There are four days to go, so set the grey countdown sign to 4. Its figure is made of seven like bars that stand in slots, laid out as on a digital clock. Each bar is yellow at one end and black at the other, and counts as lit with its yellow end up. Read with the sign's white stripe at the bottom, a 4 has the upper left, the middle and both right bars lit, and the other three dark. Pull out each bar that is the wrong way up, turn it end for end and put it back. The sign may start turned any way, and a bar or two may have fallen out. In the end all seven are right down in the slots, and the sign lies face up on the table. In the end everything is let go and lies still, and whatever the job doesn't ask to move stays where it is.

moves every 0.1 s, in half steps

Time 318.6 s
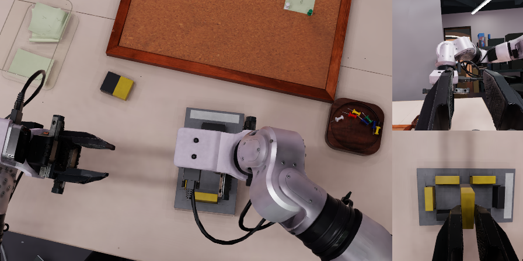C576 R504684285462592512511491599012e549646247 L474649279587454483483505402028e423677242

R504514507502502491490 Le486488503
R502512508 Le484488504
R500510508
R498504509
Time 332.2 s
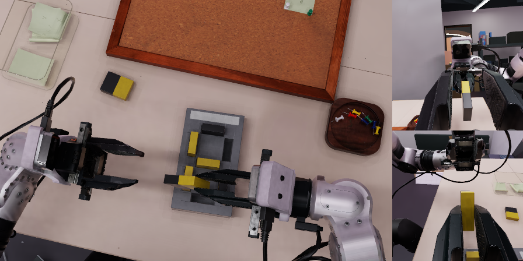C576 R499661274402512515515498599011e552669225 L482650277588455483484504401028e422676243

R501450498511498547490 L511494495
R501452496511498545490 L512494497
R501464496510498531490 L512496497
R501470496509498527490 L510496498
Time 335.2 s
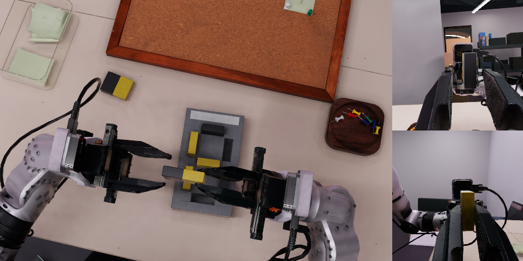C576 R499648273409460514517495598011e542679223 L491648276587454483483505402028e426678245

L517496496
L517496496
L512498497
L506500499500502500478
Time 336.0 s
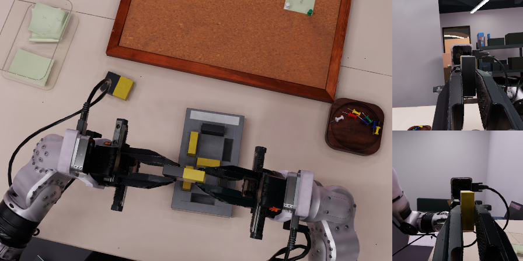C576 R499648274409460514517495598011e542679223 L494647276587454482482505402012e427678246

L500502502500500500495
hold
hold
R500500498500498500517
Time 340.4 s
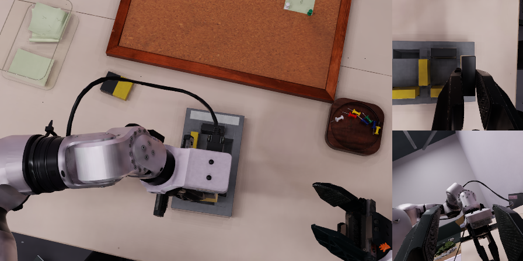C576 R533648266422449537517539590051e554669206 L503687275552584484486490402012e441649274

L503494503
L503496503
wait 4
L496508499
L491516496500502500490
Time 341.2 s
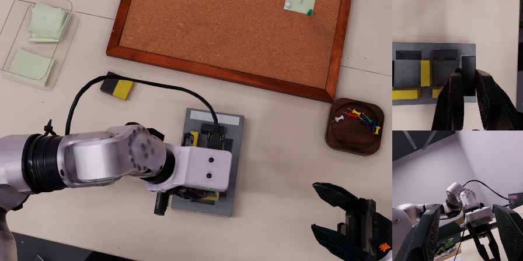C576 R533648266422449537517539590051e554669206 L504687275553583484486490401012e440649274

L488520495
L493518496
L497518495
L499520494
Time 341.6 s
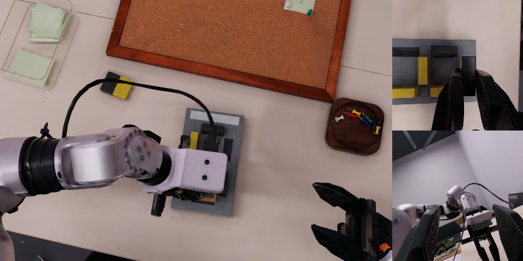C576 R533648266422449537517539590051e554669206 L503689275553583484486490402012e439650273

L501522494
L501522494
L501520494
L501514496
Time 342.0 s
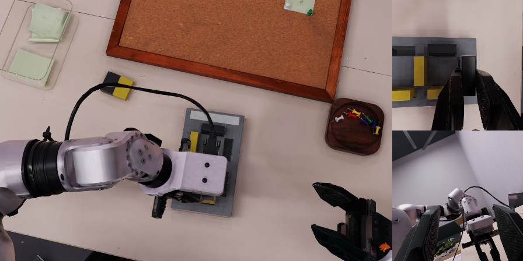C576 R533648266422449537517539590051e554669206 L503692274553583484485490402012e439652273

L501510496
L499508496
L499506496
L499506496
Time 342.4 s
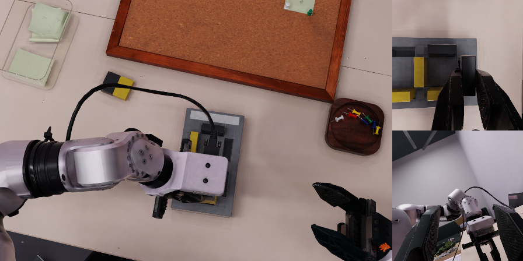C576 R533648266422449537517539590051e554669206 L503692274553583484485490402012e439652273

L499506496
L499506496
L499504496
hold
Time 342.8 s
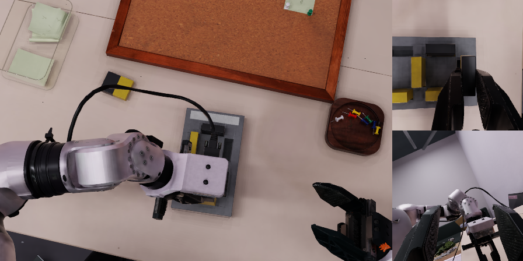C576 R533648266422449537517539590051e554669206 L503693274553583483485490402012e439652273

hold
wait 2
L498504500
L496510501
L496512501
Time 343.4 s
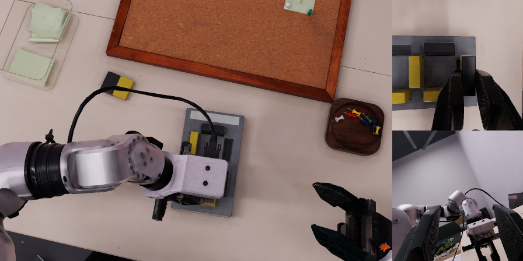C576 R533648266422449537517539590051e554669206 L503694274553583483485489402012e439653272

L497510503
L494508510
L489508513
L488506511
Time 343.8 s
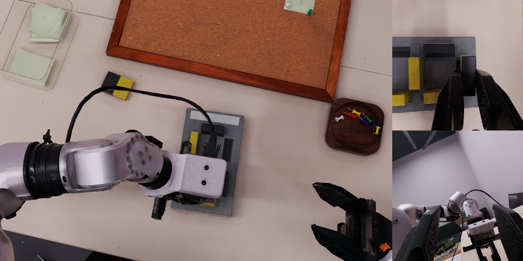C576 R533648266422449537517539590051e554669206 L503694274554582482483489402012e438653272

L487506514
L488508511
L490508509
L495506503
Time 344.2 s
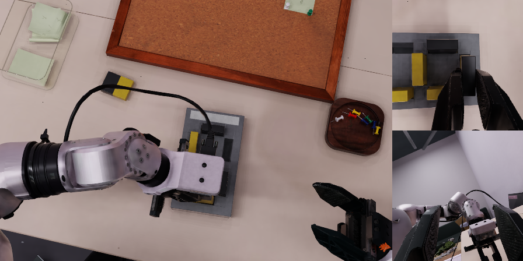C576 R533648266422449537517539590051e554669206 L502694275553583483484490402012e438653272

L497508503
L499514502
L499518502
L499516502
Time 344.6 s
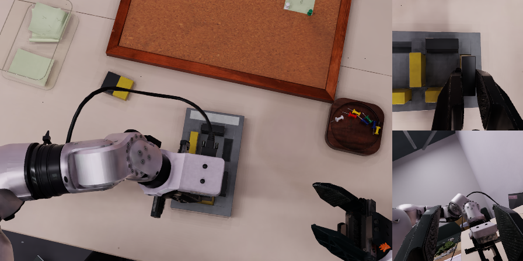C576 R533648266422449537517539590051e554669206 L502696275553583483484490402012e438653272

L499510504
L499504502
L497504503
L497502503
L499502502
L497502503
L499502502
L499502502
L499502502
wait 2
L501508498508500506490
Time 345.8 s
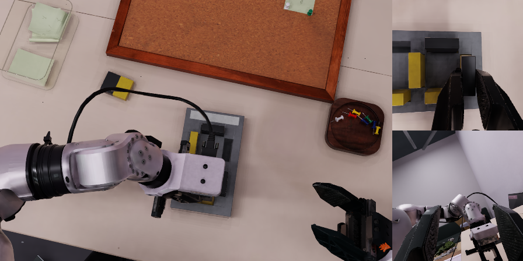C576 R533648266422449537517539590051e554669206 L502697275553583483484490402012e438654272

L504512491514500513490
L502512493514500513490
L501514494511500512490
L500514492509500510490
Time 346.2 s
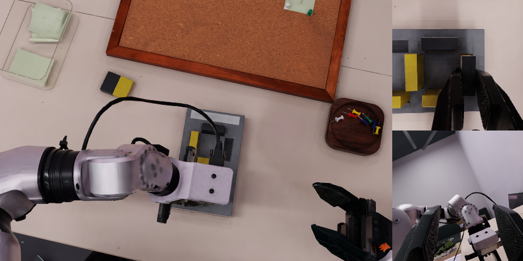C576 R533648266422449537517539590051e554669206 L503699274547588490485497401012e442655272

L502512491509500510490
L502512493505502505490
L501512496
L503510495
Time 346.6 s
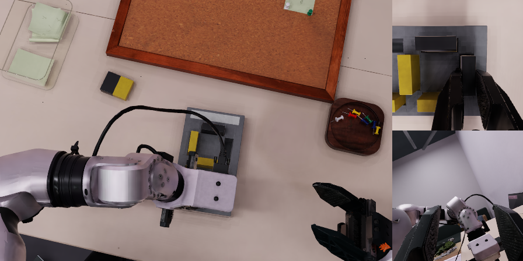C576 R533648266422449537517539590051e554669206 L503702274543590494485500401012e444656272

L503504497498500499514
L503502495498500500512
L501502496498500500510
L502502489e499492502
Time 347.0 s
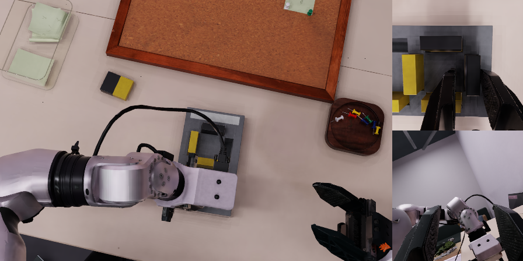C576 R533648266422449537517539590051e554669206 L503702275543590496486502401022e444656272

L502500489
L502502489
L500500492
hold
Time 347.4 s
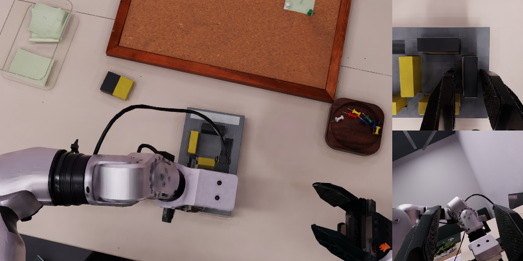C576 R533648266422449537517539590051e554669206 L503702274543590494486501401023e444655272

hold
hold
hold
hold
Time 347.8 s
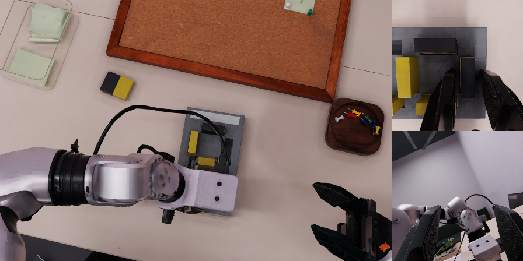C576 R533648266422449537517539590051e554669206 L503702274543590494485500401023e444655272

hold
hold
L500486502
L500472502
L501458504
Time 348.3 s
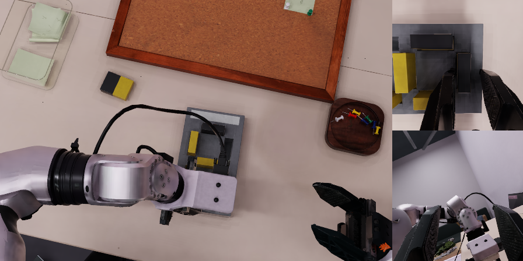C576 R533648266422449537517539590051e554669206 L502701273541591493485499401023e445654273

L508450506
L522456513504500499522
L534464521502500501522
L539470525503498503513e544456510
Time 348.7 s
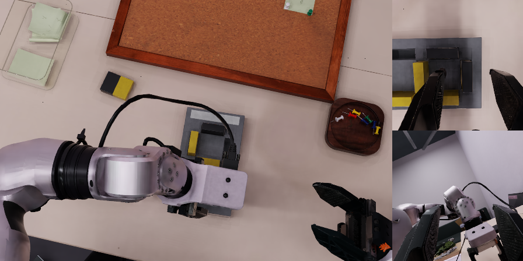C576 R533648266422449537517539590051e554669206 L506694275540591493484500401044e448649274

L526484520e529464507
L522494515500498502500
L523502511500498502500
L526500514
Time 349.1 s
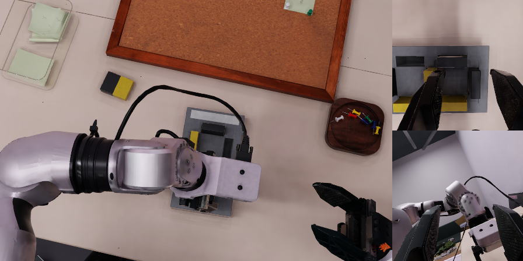C576 R533648266422449537517539590051e554669206 L509694276537593493485498401044e453645275

L525500517504498501500
L522498521
L523496519504500501500
L521496520
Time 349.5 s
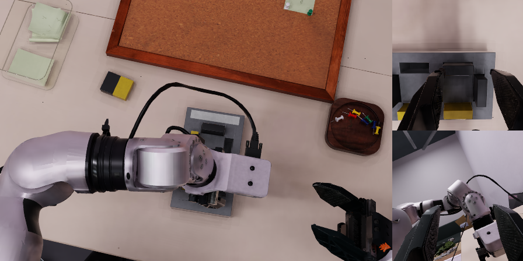C576 R533648266422449537517539590051e554669206 L511695278535593493485498401044e456644275

L518496514
L511496512
L511492510505500497500
L510492508
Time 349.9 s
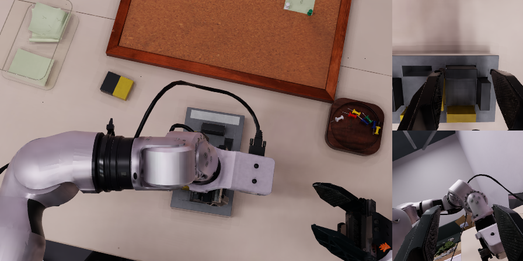C576 R533648266422449537517539590051e554669206 L512695278534594493486498401044e458644275

L510492508
L508492508
L508492506
L507494504
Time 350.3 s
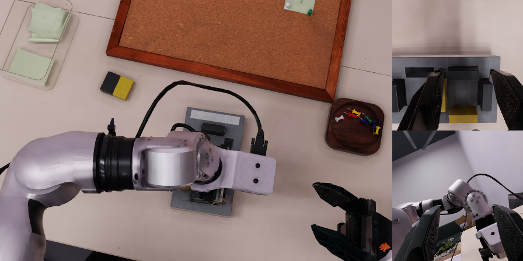C576 R533648266422449537517539590051e554669206 L513695279535594494485499401044e458644275

L505494503
L502498501
hold
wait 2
L498512500
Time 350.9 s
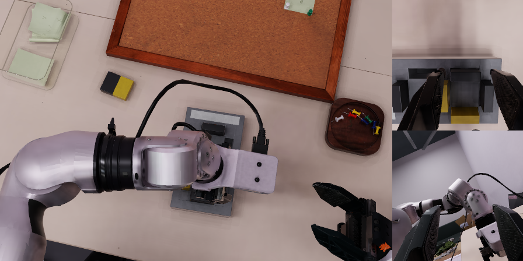C576 R533648266422449537517539590051e554669206 L513694279536593495485500401044e458644275

L496520501
L496522501
L496524501
L496522501
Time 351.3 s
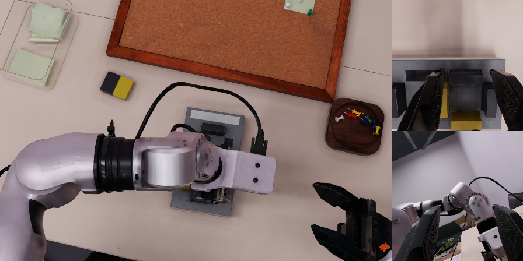C576 R533648266422449537517539590051e554669206 L513697280536593495485500401044e458645274

L496524499
L496522499
L498522499
L498518499
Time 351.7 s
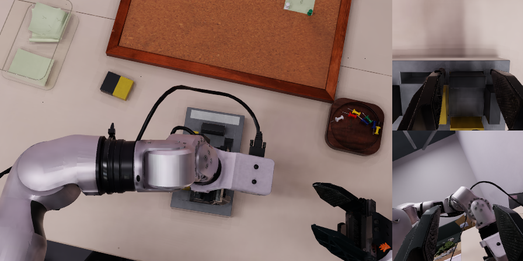C576 R533648266422449537517539590051e554669206 L513699280536593495485500401044e457647274

L498514499
L496510499500502502482
L496508499500502502482
L498506499499502502489
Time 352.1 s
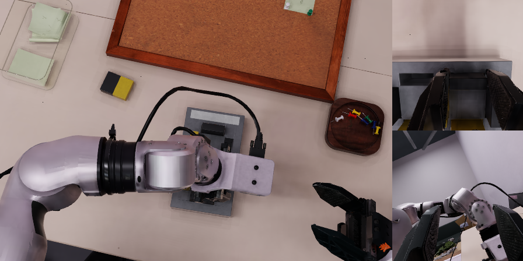C576 R533648266422449537517539590051e554669206 L513700280536593495485501401035e458647274

L496506499499500502492
L496506499500500502492
L496506499500500502492
L496506499
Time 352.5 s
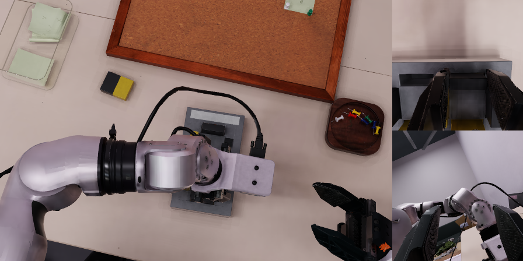C576 R533648266422449537517539590051e554669206 L513700280536593495484501401035e458647274

L496506499
L496506499
L496506499
L496506499
L498506499
L496506499
L496506499
L496506499
R498500500 L498494499
R496500501 L500482498
R494500501 L499468496
R492500500 L501456498
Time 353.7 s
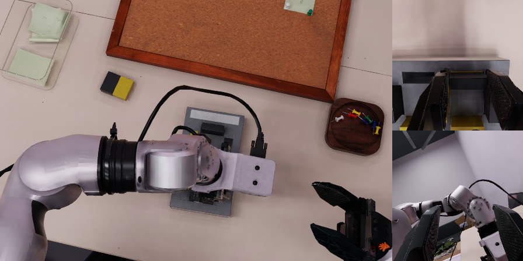C576 R533648266422450537518540590051e554669206 L513699280535594495484501401035e458646274

R490502500 L503450497
R490502500 L502450500
R490502502 L501448498
R490502502 L501448498496500499490
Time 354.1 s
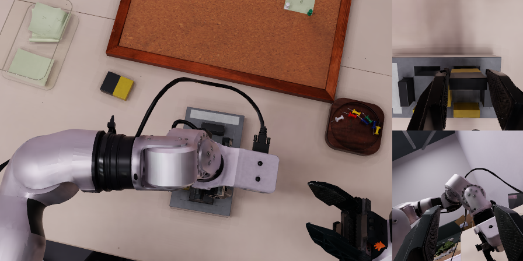C576 R532649266422450537517540590051e554670206 L513692280535594496485502401035e458642275

R490502500 L503450495490498484490
R490500500 L503452495486494468490
R490500500 L505452495483492457490
R488500503 L511448487484494452490
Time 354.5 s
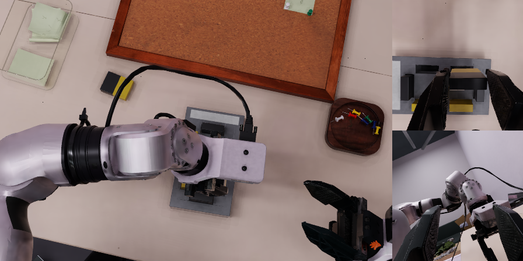C576 R530649267422450537518540590051e554670206 L512685280548587491489495401035e450642275

R488500503 L511446487486494450490
R488502501 L509444487486494450490
R488500501 L509442487486494450490
R488500501 L510440489486494450490
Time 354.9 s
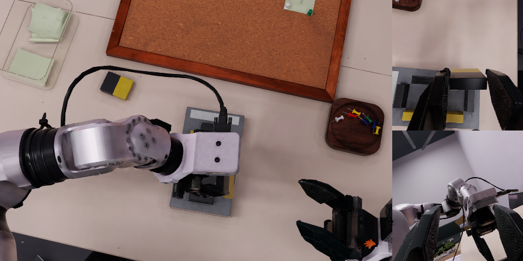C576 R529649267422449537517540590051e553671206 L511679278570570486493488401035e440649274

R488500501 L508440490488494449490
R488502501 L506440490488494449490
R488502503 L504440491488494449490
R488502503 L504440491488494449490
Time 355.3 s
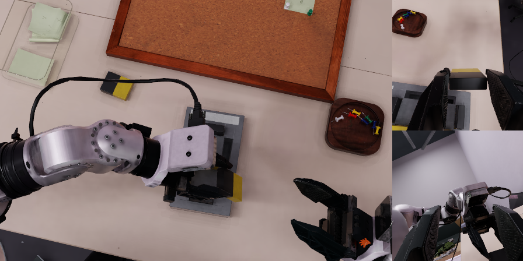C576 R527649268422450537517540590051e553671206 L511672277586548486495481402035e431655269

R486500503 L502440491488494449490
R486498501 L500440492488494449490
R486500501 L498440492488494449490
R488498501 L496442493490494449490
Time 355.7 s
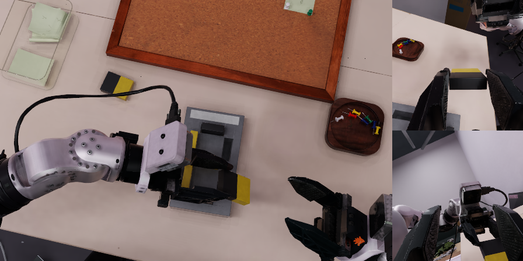C576 R526649268422450538518540590051e552672206 L511666276597522488494474404035e427662263

R488500501 L496442493490492449490
R486498501 L496442491490492449490
R486500503 L494444493490492451490
R486500503 L494448493491494453490
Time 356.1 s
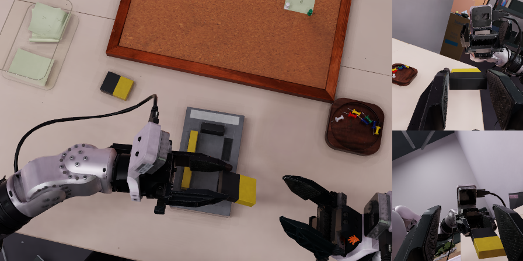C576 R524649268422450538518540590051e552672206 L510659275600494493491467406035e425670256

R488498503 L492450492491494453490
R488498501 L492454492489494453490
R490498500 L492466494494494467490
R490498500 L494468493495496470490
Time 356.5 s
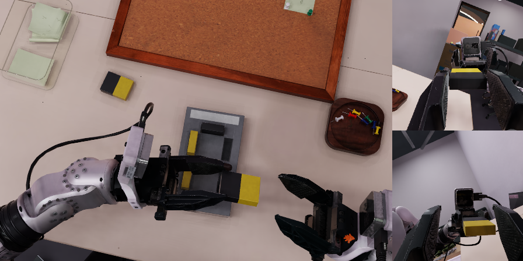C576 R523649269422450538518540590051e551673207 L509653274596471498487463408035e427676250

R490498500 L492474494496496474490
R490498500 L492472492493496471490
R492498500 L495480495495498481490
R492498500 L496480493494498477490
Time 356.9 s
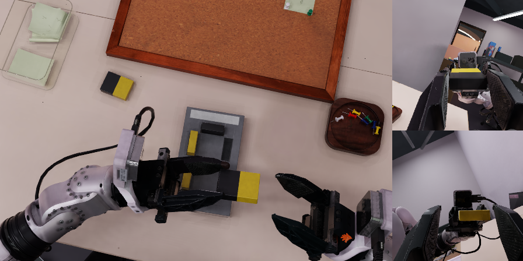C576 R522649269422450538518540590051e551673207 L508650274591459503485462409035e429679246

R492498502 L496480491493498473490
R490498502 L493480489490496469490
R492498502 L496486491495498481490
R494498499 L498492490498502490490
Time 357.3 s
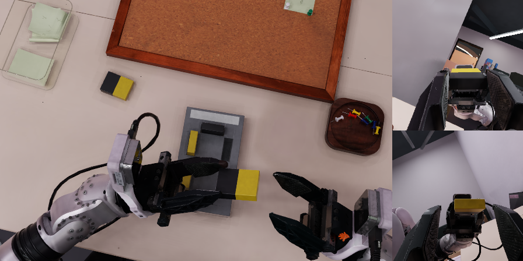C576 R521649269422450538518540590051e551673207 L507648274585448508483460410035e432682243

R496498499 L500494490
R496498499 L500496490
L502494489
L502496491
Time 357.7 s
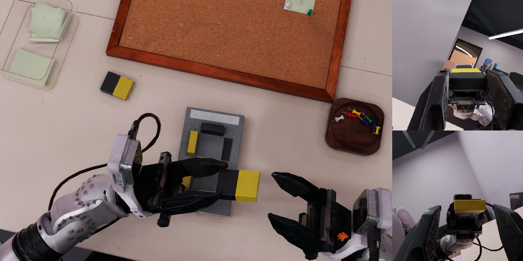C576 R521648269422450537517540590051e551673207 L507648274585447507483460410035e432682243

L500496492
L499496494
L499496496
hold
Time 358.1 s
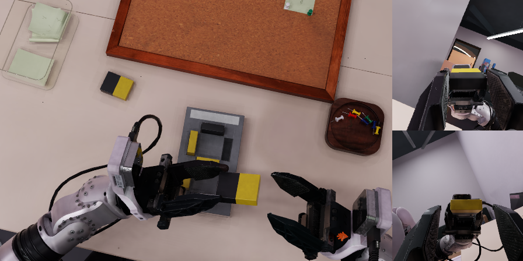C576 R521648269422450537517540590051e551674207 L507648273584447506482460410035e432682243

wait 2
R492502502500502502500
R482502502
R484502502
R486502501
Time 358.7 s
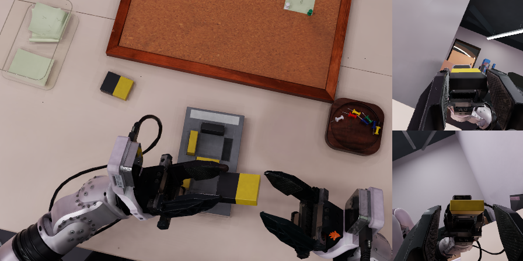C576 R519648269423449537518539590051e550675207 L507648273584447506481460410035e432682242

R486502503
R483500504
R483498504
R483498504
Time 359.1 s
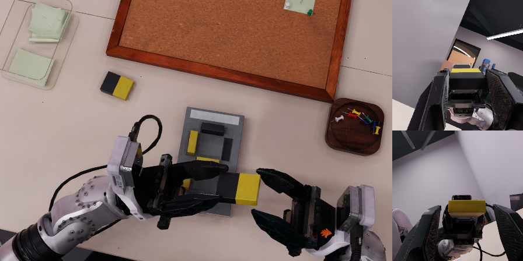C576 R516648270423449538518539590051e549675208 L507648273584447506481460410035e432682242

R488498503
R492500502500500500474
R498500500500500500474
R498500500500500500485
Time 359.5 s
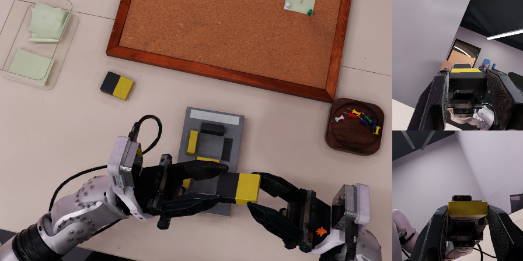C576 R515648271423449538518539590035e548676208 L507648273584447506481460410035e432682242

R500500500500500500491
R500500500500500500491
R500500500500500500491
L500500500500500500518
L498500500500500500518
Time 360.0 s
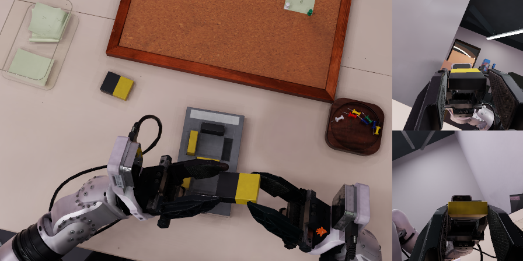C576 R515648271423449538518539590035e549676208 L507648273584447506481460410045e432682242

R508498500 L486504501500500500513
R516496500 L474510502
R516510506501496485490 L456516505
R511526512499492471490 L446520505
